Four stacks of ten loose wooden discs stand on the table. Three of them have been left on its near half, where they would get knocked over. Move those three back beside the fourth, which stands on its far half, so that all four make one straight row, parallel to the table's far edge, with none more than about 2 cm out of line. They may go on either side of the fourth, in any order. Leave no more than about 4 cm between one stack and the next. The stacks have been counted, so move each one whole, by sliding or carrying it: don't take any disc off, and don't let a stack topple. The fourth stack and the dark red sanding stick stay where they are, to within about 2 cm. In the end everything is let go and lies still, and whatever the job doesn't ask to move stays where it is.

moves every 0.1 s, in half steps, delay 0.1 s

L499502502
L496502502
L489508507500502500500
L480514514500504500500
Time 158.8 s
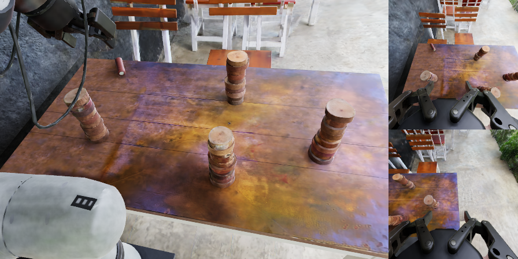C549 R609579342512587548597500476088e555534199 L437577383511587549598498481088e422534230

L461528525499510502500
L445540536499514502500
L420556547498520503500
L400568551498524503500
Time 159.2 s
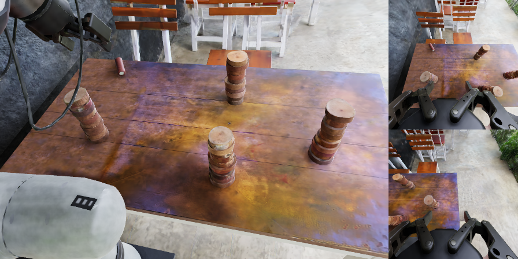C549 R609579342512587548597500476088e555534199 L435580384514587548597497477088e421533232

L385578549500528504500
L377584547500532504500
L375586536502534504500
L375584531505536503500
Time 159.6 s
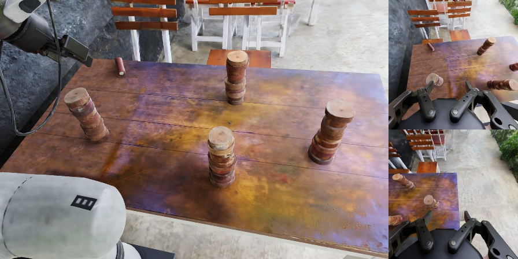C549 R609579342512587548597500476088e555534199 L417593390522586545593497463088e416526240

L378584523509536501500
L379586517512538500500
L384594509514538497500
L389600505515538495500
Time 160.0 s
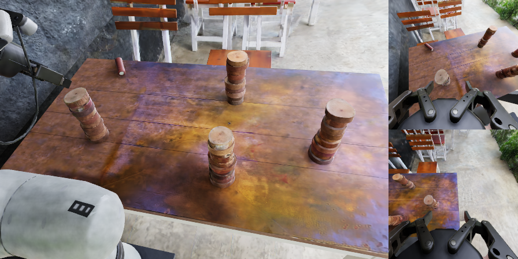C549 R609579342512587548597500476088e555534199 L399607391532583545584497446088e406524248

L400610502520536491500
L408616500521536489500
L426622502524534484500
L439626504526532481500
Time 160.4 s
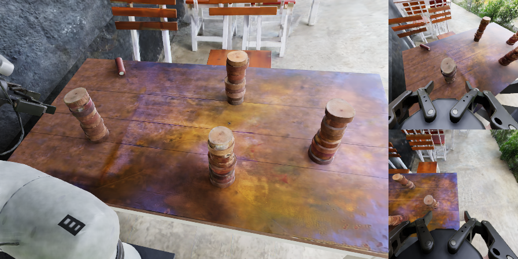C549 R609579342512587548597500476088e555534199 L384625389545576546573498432088e391528254

L458626512527528475500
L477624519532528468500
L494616525532524463500
L504610531533522462500
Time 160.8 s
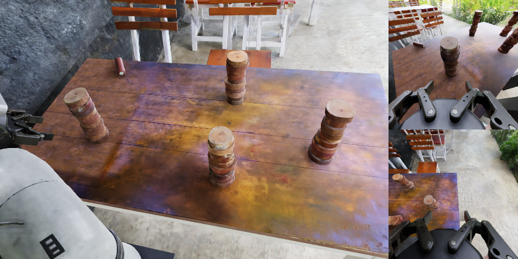C549 R609579342512587548597500476088e555534199 L376644387556569545564498423088e376538260

L510596537531516465500
L512586538527514467500
L511570535523510474500
L509558531520508479500
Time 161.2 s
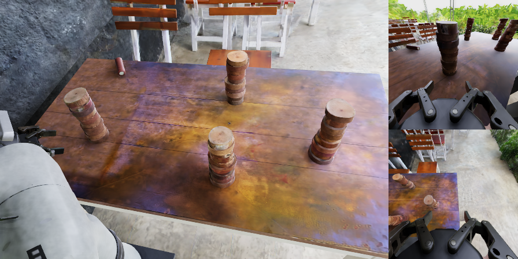C549 R609579342512587548597500476088e555534199 L377661388570553547557498418088e363560261

L505540526517506484500
L505528519512506488500
L502516515509506494500
L503510511507506497500
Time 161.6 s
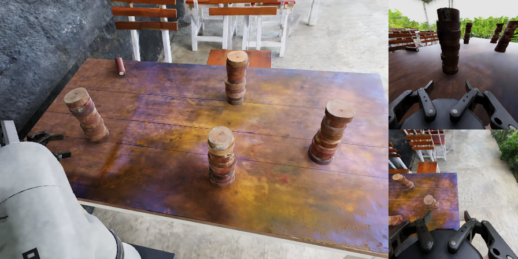C549 R609579342512587548597500476088e555534199 L378670391576542549555498417088e358574263

L502504508506506499500
L503502507504504500500
L503500507
L505500508
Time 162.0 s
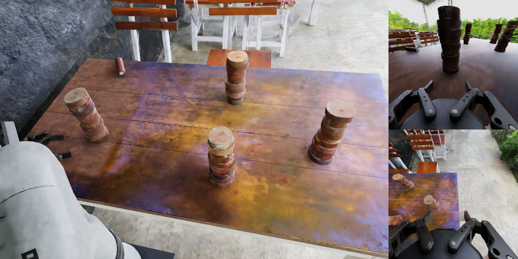C549 R609579342512587548597500476088e555534199 L378671392577541549554498416088e358576263

L505500508
L505500508
L503498507
L500496507
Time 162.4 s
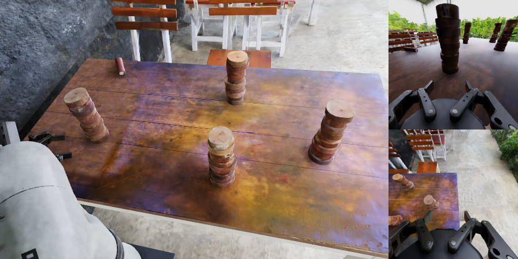C549 R609579342512587548597500476088e555534199 L378671392577542548553499415088e358577263

L500496504
L499494502
L498496499
L499496497
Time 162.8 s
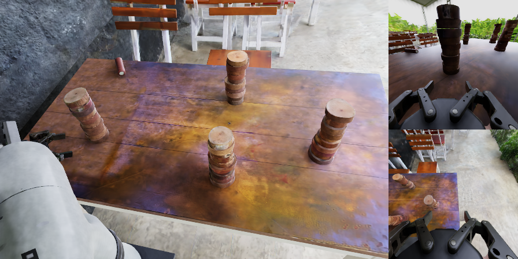C549 R609579342512587548597500476088e555534199 L378671393577540549553500415088e357579263

L499498497
L500500496
L500500496
L500500496
L500500496
L500500496
L500500496
L500500496
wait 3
L504500500
L506500501
L515502507
L525502513
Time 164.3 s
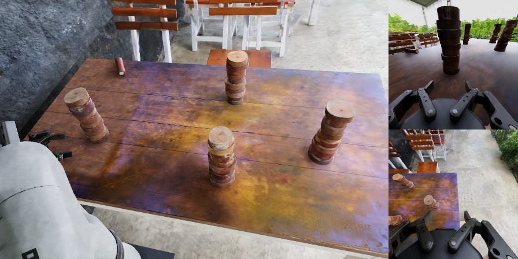C549 R609579342512587548597500476088e555534199 L378671393577540549553500415088e357579263

L540504527
L553508540
L566512553
L575514560
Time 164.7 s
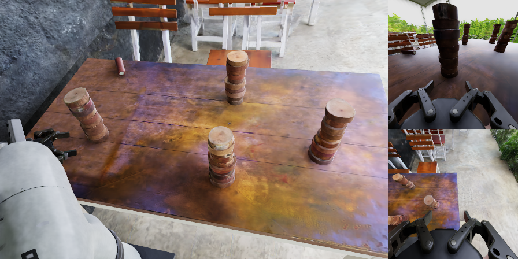C549 R609579342512587548597500476088e555534199 L383670395578540548552500415088e357579264

L577516562
L570518557
L553518544
L541518537
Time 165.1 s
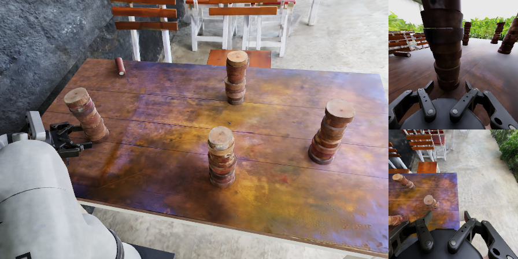C549 R609579342512587548597500476088e555534199 L393671401578541547551500414088e355580269

L532518532
L527516528
L526518526
L525518525
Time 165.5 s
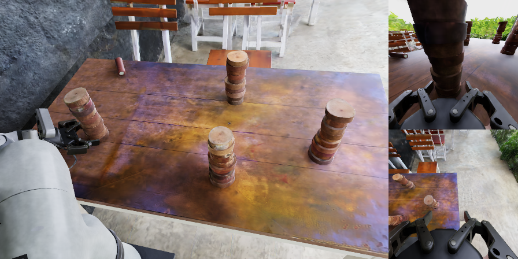C549 R609579342512587548597500476088e555534199 L399672405578541547551500414088e354582272

L520518521e494510522
L515516518e495508520
L508514517
L507510516499496497460
